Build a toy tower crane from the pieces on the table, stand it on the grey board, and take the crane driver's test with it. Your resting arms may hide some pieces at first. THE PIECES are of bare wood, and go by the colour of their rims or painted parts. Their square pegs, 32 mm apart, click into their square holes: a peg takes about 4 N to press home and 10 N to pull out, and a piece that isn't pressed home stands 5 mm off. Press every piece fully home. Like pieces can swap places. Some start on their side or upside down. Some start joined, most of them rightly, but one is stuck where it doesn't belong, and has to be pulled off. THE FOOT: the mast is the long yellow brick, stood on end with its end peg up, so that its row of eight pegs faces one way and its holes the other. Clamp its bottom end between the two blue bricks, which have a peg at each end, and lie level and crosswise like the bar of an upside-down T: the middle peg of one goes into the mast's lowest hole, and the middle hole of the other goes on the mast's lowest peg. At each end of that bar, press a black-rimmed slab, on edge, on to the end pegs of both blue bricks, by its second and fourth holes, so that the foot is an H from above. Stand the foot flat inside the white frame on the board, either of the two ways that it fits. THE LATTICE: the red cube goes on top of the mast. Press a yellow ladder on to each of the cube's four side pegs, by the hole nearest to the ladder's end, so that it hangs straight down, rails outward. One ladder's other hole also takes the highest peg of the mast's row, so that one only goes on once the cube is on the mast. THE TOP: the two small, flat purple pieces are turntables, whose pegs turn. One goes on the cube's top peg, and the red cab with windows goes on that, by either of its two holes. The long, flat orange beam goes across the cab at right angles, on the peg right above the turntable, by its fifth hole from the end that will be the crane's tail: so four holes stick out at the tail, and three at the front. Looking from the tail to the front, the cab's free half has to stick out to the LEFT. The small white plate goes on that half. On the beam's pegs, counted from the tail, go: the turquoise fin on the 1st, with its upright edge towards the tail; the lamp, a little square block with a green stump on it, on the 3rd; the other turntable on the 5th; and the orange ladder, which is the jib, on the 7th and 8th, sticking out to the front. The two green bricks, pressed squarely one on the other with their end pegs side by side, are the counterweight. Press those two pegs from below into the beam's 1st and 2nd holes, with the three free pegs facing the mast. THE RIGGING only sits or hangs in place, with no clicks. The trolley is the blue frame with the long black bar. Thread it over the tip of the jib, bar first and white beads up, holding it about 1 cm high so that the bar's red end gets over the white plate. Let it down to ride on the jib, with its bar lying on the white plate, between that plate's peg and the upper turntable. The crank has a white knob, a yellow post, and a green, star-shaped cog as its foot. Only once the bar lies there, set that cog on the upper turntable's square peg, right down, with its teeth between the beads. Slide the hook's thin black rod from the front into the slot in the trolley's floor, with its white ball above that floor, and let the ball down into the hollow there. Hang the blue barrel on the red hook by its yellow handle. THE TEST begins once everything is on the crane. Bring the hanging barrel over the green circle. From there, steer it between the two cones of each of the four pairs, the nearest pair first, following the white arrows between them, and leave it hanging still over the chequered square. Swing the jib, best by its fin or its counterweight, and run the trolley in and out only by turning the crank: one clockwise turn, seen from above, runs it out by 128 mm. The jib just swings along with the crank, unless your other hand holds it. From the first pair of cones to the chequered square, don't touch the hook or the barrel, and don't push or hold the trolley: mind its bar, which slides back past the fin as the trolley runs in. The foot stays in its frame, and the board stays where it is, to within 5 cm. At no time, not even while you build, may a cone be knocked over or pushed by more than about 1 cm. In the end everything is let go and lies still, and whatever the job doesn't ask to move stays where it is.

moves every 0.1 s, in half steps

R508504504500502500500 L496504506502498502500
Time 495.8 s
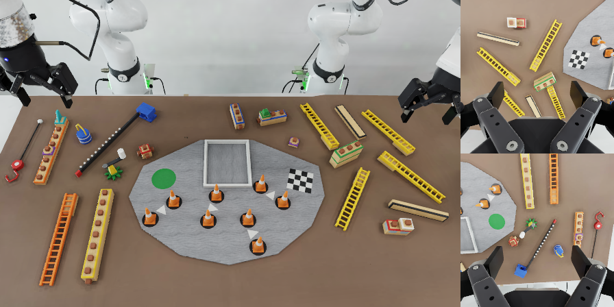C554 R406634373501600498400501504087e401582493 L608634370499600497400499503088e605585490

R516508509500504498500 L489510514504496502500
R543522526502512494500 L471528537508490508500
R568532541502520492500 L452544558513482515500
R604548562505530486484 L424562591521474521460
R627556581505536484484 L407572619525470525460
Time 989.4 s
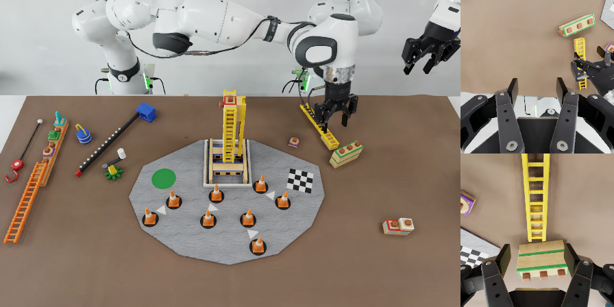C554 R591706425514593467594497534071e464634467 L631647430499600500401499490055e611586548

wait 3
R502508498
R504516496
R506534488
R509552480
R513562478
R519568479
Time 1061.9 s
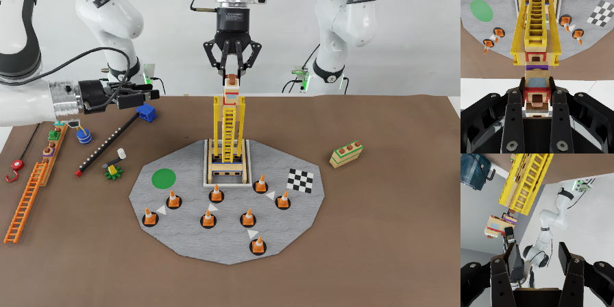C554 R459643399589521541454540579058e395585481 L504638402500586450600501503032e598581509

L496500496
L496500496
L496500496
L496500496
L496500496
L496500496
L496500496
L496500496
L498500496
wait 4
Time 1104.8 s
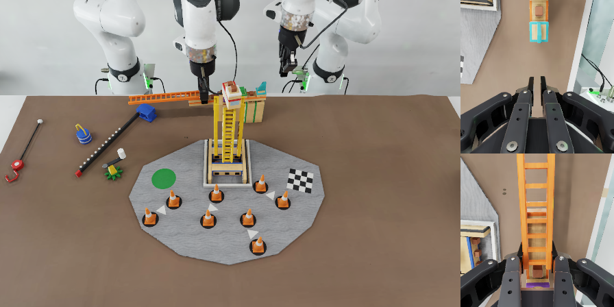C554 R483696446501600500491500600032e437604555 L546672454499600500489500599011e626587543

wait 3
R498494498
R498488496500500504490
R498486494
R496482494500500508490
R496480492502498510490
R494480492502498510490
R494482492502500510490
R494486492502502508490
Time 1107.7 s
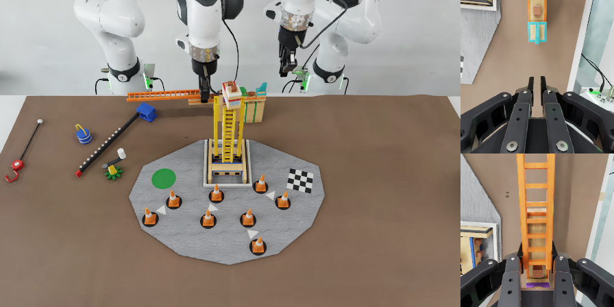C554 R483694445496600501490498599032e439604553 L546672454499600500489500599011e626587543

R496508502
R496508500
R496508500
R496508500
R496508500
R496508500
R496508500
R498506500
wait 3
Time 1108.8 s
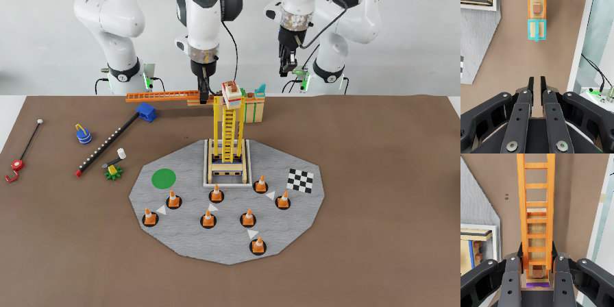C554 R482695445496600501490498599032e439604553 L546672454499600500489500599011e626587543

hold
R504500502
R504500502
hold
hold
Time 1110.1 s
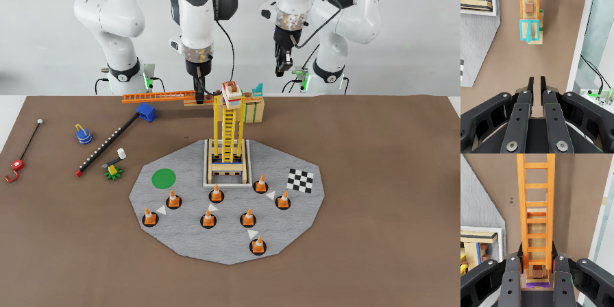C554 R478692442499600500491499600032e438603553 L541673454499600499489501599011e624586540

R364426443 L391538484
R348418438502498506490 L409548484
R340414434502498506490 L431550485
R339412432502498506490 L456546488
R341412432504498506490 L474538491
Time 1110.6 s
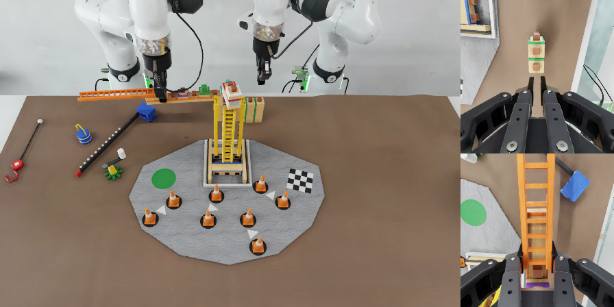C554 R450678429499600499491501600032e436599548 L529680452501600500489500599011e614582530

R342410434504498506490 L484526495
R348406432506496506490 L488518498
R351402430506496504490 L490512500
R351400428506496504490 L492510502
R353402426508498504490 L492510502
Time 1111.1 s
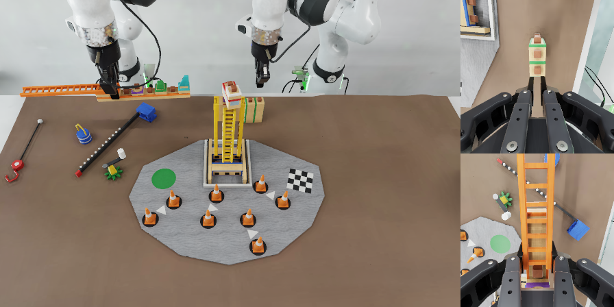C554 R421664416497600498491502600032e436594537 L528682452501600500489500599011e613581529

R353402428508498502490 L492510502
R370410435508498502490 L496508502
R384418444506496502490 L498506500
R417434461506496502490
R443448476506496504490 L504500496
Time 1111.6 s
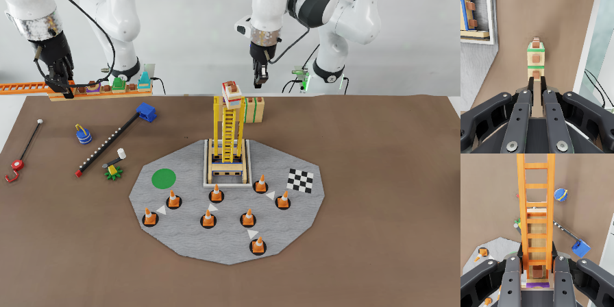C554 R400653404499600499491501600032e429586523 L527684452499600500489500599011e613581529

R468460493506496506490 L504498496
R482466501506496508490 L504498498
R486470507504498508490
R488470510504498508490
R488472510504498508490
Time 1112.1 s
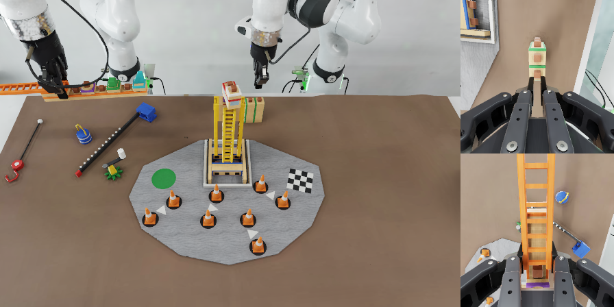C554 R398651403499600499491500600032e427585520 L527684452499600500489500599011e612581529

R488474510504498508490
R490476508504498506490
R492484504
R494492502
hold
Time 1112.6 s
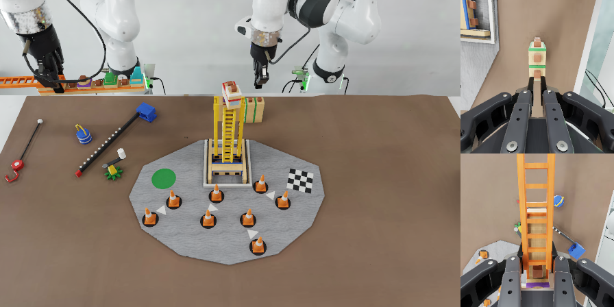C554 R397647404496600501490499599032e427585520 L527684452499600500489500599011e612581529

hold
hold
hold
hold
hold
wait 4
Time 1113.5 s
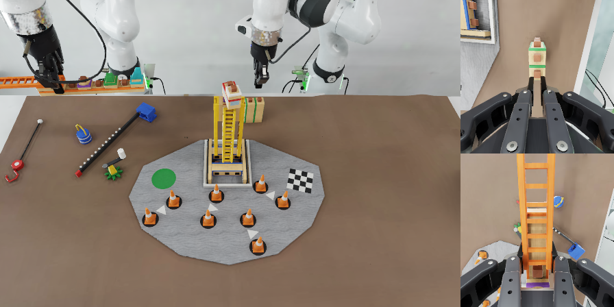C554 R397648404496600501490498599032e427585520 L527683452499600499489500599011e613581530

R508504506 L508496500
R516508509 L514492501
R545520524 L536478503
R575530537 L558468508
R616546558 L576458511
R645554576494506500490 L584452513
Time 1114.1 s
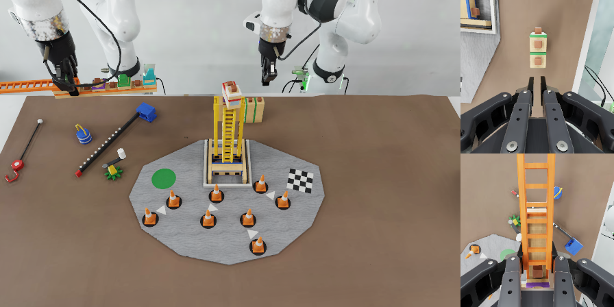C554 R407652407497600504487495599032e429587523 L534679452499600500489500599011e617583534

R661558588492506500490 L570460511
R662560594492508502490 L554470508
R659562594490508502490 L534484505
R655564590490508502490 L520494501
R651564586492508500490 L514500499500500494500
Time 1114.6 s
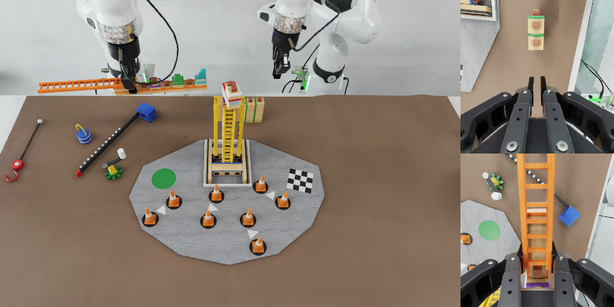C554 R439664423495600505486495599032e436595540 L541675454497600499489500599011e623586541

R649564582492510498490 L512502496500500494500
R649564578490510498490 L510500494500500494500
R649562576490508496490 L510500494
R643564572490508496490 L508498494
R636564567490508496490 L506498492
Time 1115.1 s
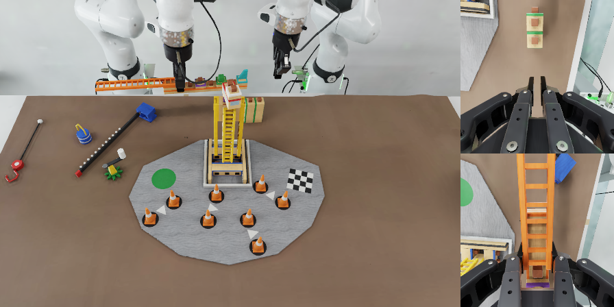C554 R469677439495600505487495599032e438602550 L542675454498600500489500599011e623586541

R610566552490508496490 L504498492
R587568539492508496490 L500496494
R553562520492510496490e517532525 L498496496
R530560507492510496490e517528521 L496498498
R510548496492510496490 L496500498
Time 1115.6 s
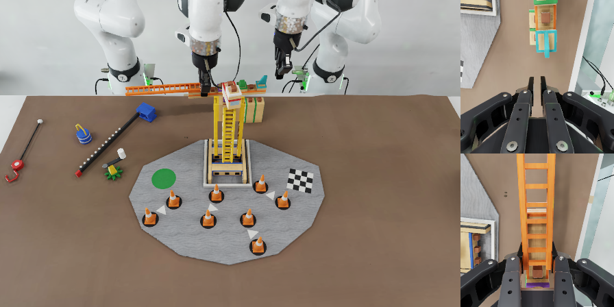C554 R483689447494600504486495599032e439605553 L543674453499600499489501599011e623586541

R500538490492510496490 L496502500
R498522488492510494490 L496502500
R500512488492510494490 L496502500
R502506488492508494490 L496502500
R502504488492508496490 L496502500
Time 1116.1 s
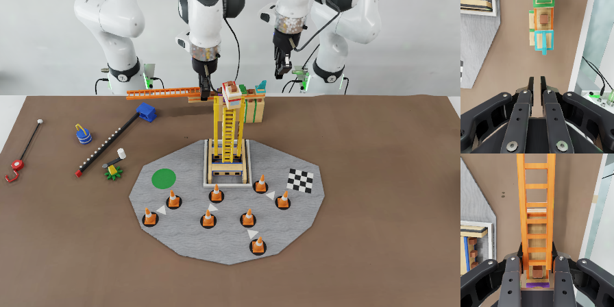C554 R483693447495600504487495599032e440605553 L542675453499600499489501599011e623586541

R502502488492508496490
R502502488492508496490
R502502488492508496490
R502502488492508496490
R500502490492506498490
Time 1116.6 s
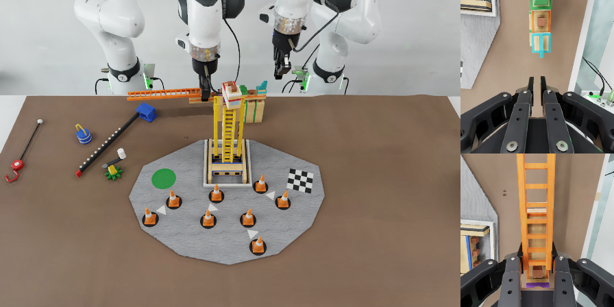C554 R483693446497600503488496599032e440606554 L542675453500600500489500599011e623585540

R496500494494506500490
hold
hold
hold
hold
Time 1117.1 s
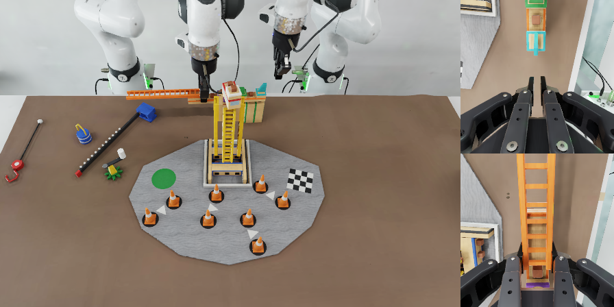C554 R483693445496600500491500600032e441608556 L542675453500600500489500599011e623585540

R502500504
R502500504
R502500504
R502500504
R502500504
R502500504
R502500504
R502500504
R502500504
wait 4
R504500502
R504502502
R504504502502498496490
R504506502
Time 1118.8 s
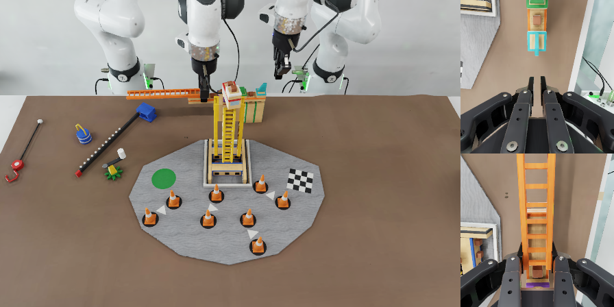C554 R483694446497600501491499600032e441608556 L542675453500600500489500599011e623585540

R502508500
R500508500
R500508498
R498508498
R498508496
R498508496
R500506496
R500506496
R500506496
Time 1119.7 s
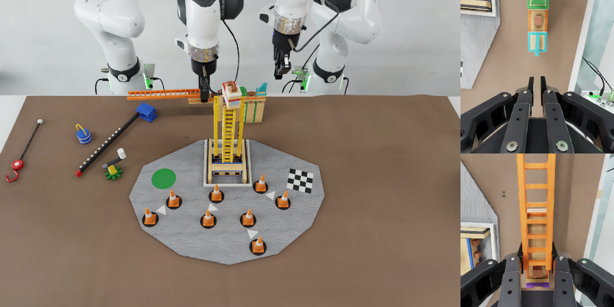C554 R483694446498600502491497600032e441607555 L542675453500600500489500599011e623585540

R500506496
R500506498
R498504500
R498504500
R498504502
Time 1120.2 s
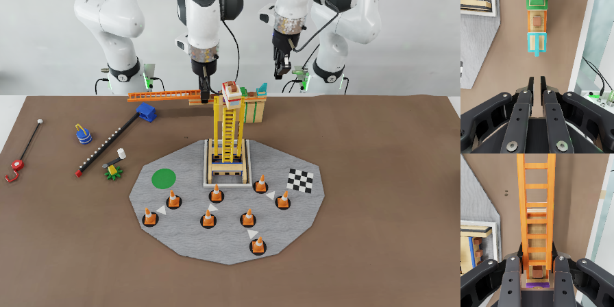C554 R483695445498600501490499600032e441607555 L542675453500600500489500599011e623585540

R498504502
R498504502
hold
hold
hold
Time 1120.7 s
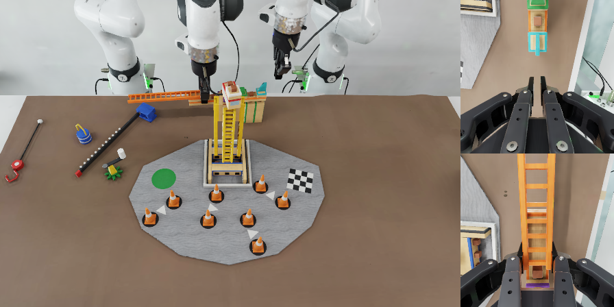C554 R483695446498600501490499599032e441607555 L542675453499600499489500599011e623585540

hold
hold
R498496500
R498494500
R496494498
R494494498
R494494498500502502490
R494494498
R494496498
R494496498
R496496498500502504490
R496498498
R496498498
R496498498
R496498498
R496498498
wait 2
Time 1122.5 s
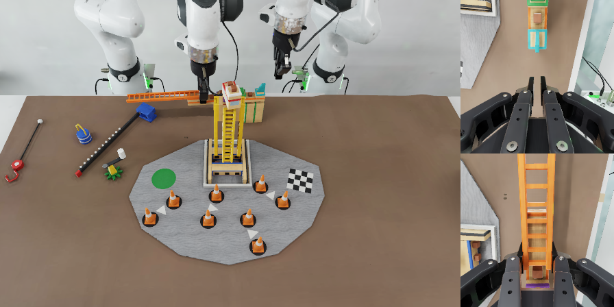C554 R482696446496600501490498600032e441607555 L542675453500600499489500599011e623585540

R502496498
R504496498
R504496498
R504496498
hold
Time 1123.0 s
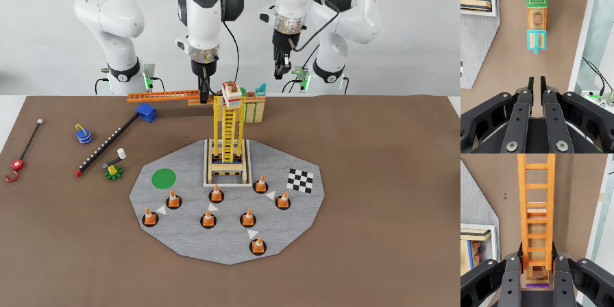C554 R482695446496600502491498600032e441607555 L542675453500600499489500599011e623585540

hold
hold
hold
R498502500
hold
R498502500498500502490
R498504500
R498504500
R498504498
hold
R498500496
R498500496
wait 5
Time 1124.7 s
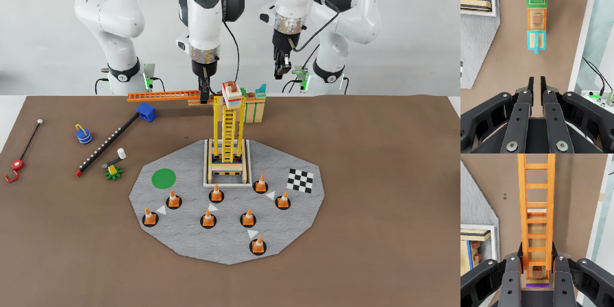C554 R482696446495600501491498600032e441607555 L542675453500600499489500599011e623585540

hold
hold
hold
hold
hold
hold
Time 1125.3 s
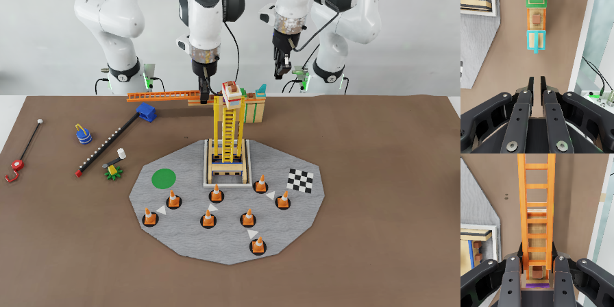C554 R482695445495600501491499600032e442608555 L542675453500600499489500599011e623586540

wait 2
L510502498
L520504495
L554512488
L587518483
L633520475
L665520472
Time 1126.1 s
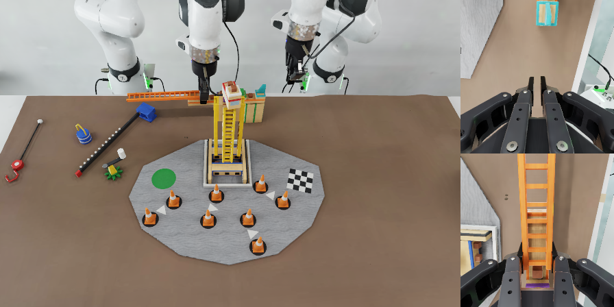C554 R482696445495600501491499600032e442608555 L555678450501600500487500599011e625587544

L663514476
L651508484
L580500495
L518496501500506500500
L436494508500506496500
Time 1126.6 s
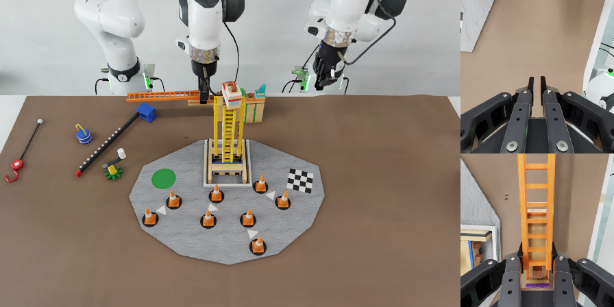C554 R482696445495600501491499600032e442608555 L574679447498600499487501599011e630592552

L377492513502506496500
L325492515502504496500
L295492512506504498500
L296500506508502498500
L304508502510502498500
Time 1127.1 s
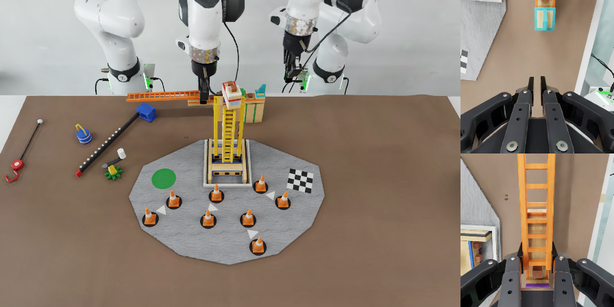C554 R482696445495600501491499600032e442608555 L547676452500600495490505599011e625587544

L340522498512500500500
L372532495512500500500
L414536495510500502500
L442536496510498502500
L460528498508498502500
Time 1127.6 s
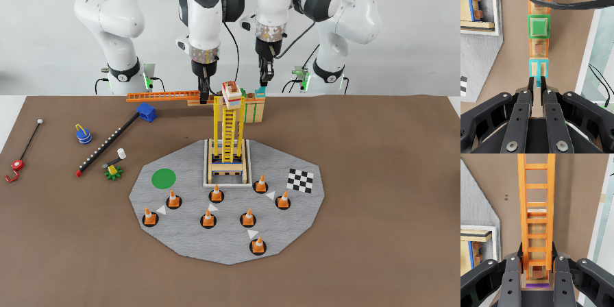C554 R482696445495600501491499600032e442608555 L531681451501600497490503599011e615582532

L470520501508498502500
L472514501506498504500
L472510503506498504500
L472510503506498504500
L474510503506500504500
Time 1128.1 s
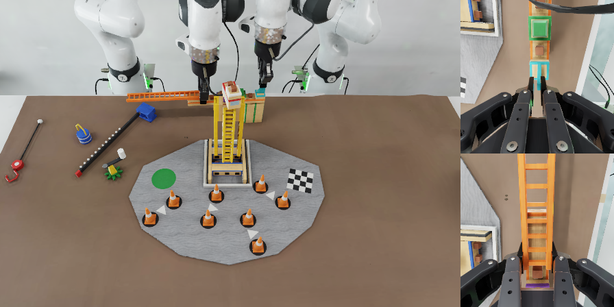C554 R482696445495600501491499600032e442608555 L530682451501600497490503599011e614582531

L474510503506500504500
L476510501506500502500
L482508499
L488504498
L494500496
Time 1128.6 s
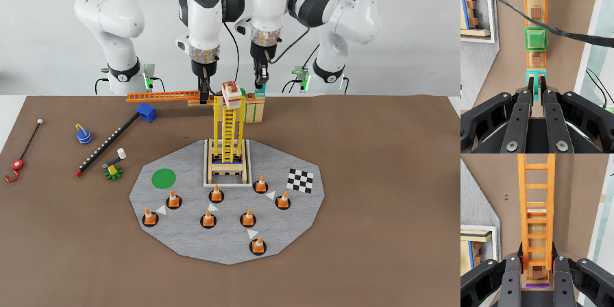C554 R482696445495600501491499600032e442608555 L527684452500600499490501599011e612581529

L500496498
L502496500
L504496502
L504498504
L506498504
L506498504
L506498502
L506498502
L506498502
L506498502
L506498502
L506498504
L506498504
L504498504
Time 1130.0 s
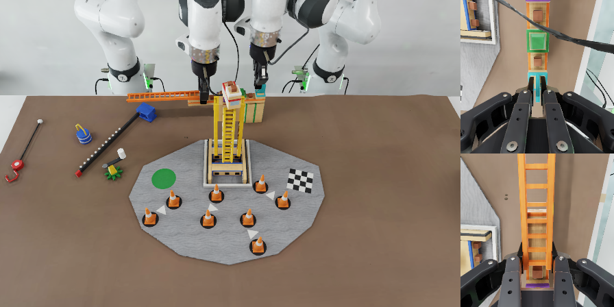C554 R482696445495600501491499600032e442608555 L527683451500600500490500599011e612581528

L504498502
hold
hold
hold
hold
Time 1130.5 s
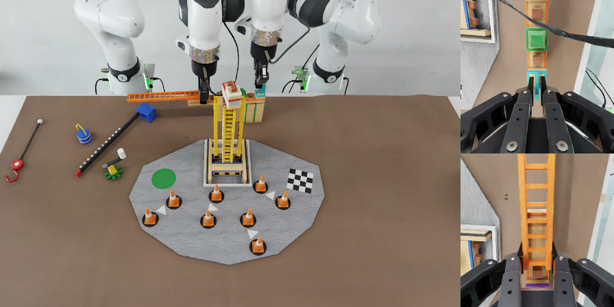C554 R482696445495600501491499600032e442608555 L527683451500600500490500599011e612581529

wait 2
L500508498
L500514498
L498520498
L496524496
L494526494
L492528494
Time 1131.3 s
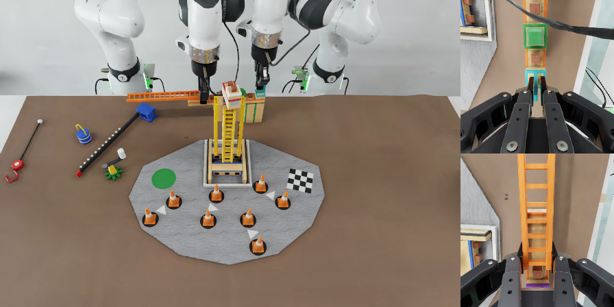C554 R482696445495600501490499600032e442608555 L528685452500600500490500599011e612581529

L492530494
R500502500 L490530492
L490530492
R500504502 L488532492
R500504502 L488536494
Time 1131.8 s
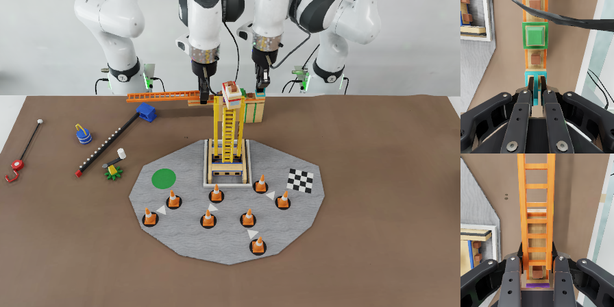C554 R482696445495600501490499600032e442608555 L529688452500600500489500599011e612581529

R500506502 L490540494
R500508502 L490544496
R500510502 L492546496
R500510502 L490546498
R500510502 L490550500
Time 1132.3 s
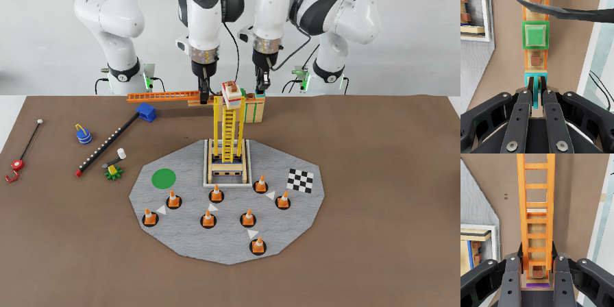C554 R482696446495600501490499600032e442608555 L529690452499600499489501599011e612581529

R500510502 L490550500
R502508502 L488550500
R502506502 L488548498
R500504502 L488544496
L490542496
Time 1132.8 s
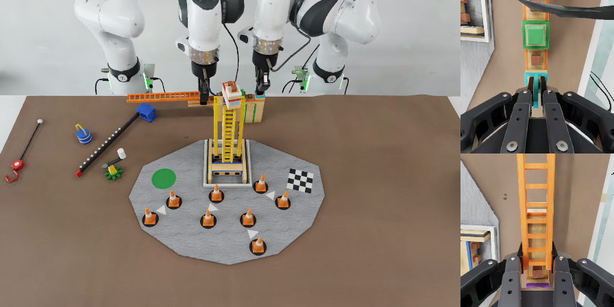C554 R482697446495600501491499600032e442608555 L529691452499600499489501599011e612581529

L492542496
L492542496
L490542498
L492542498
L492542498
L492542498
L492542498
L492542498
L492542498
L492542498
L492542498
L492528498
L492516498
L492498498
L494482498
L494462498
L494444496
L494434494
L494432494
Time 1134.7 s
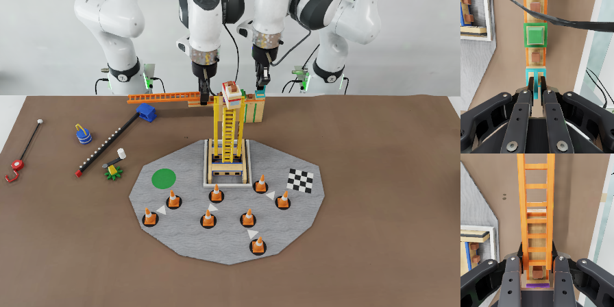C554 R482697446495600501491499600032e442608555 L529685453500600500490500599011e613581530

R500496500 L500448494
R500492500 L504464496
R500484500 L516468497500498500500
R500476500 L528466495
R500464498 L554454490500488500500
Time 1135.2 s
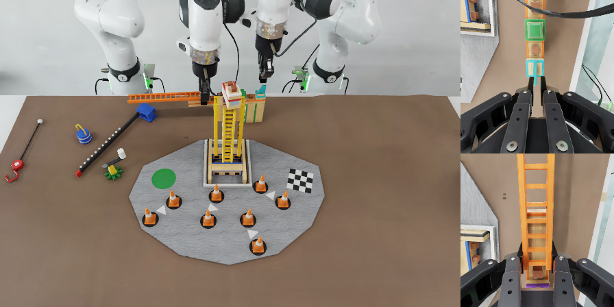C554 R483697446495600500491499600032e442608555 L531678453500600500488500599011e617583533

R498452498 L579446487498480500500
R494444500 L613440474498462500539
R492438502 L641440467496448500539
R490438504 L666446460496432498539
R490440504 L682450455494422498526
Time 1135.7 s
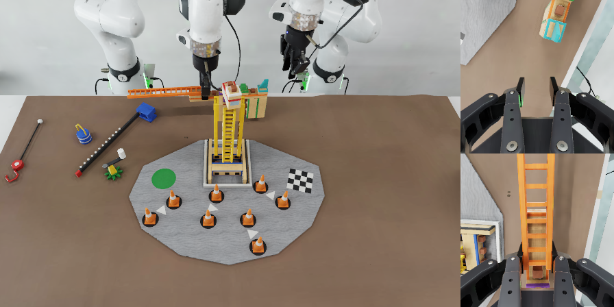C554 R484690445496600500491499600032e440607555 L552667449497600503460497592043e623587544

R490446504 L690454453494418496514
R488450504 L692454451494416494500
R488458504 L692454451494416492500
R486464503 L692454451496414492500
R486472503 L690452449498414490500
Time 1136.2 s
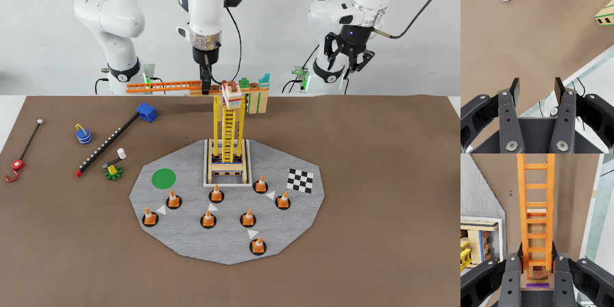C554 R484685445496600500491499600032e440607556 L586659441495600500418496557050e621592557

R486478503 L692448447500414490500
R486480501 L690446445500414490500
R486480501 L690446443502414490500
R490482502 L670454444504424490500
R494488502 L654462446508434488500
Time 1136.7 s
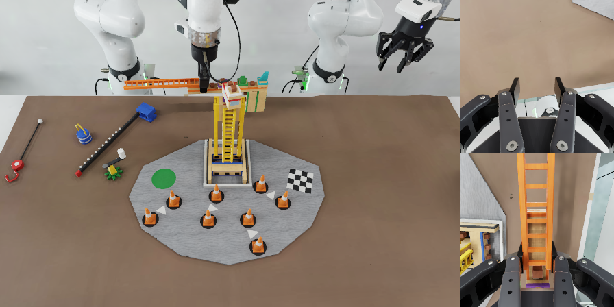C554 R483682446495600501491499600032e440607556 L618650435494600496401495508050e614591558

R496496502 L616474454510452488500
L586482461510466488500
L557490468509480486500
L541494476509488486500
L533496483506494488500
